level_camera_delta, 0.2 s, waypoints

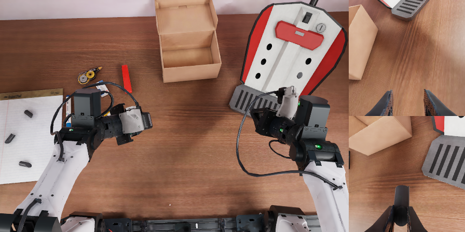R 224 752 285, -41 67 62, 85 52 0, 13. L -79 762 270, 76 55 35, 24 26 -93, 29. Camera 913, 0 94 35, 100 0 0

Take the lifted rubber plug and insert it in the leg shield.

R517495512505505491487 L469510494480479500499
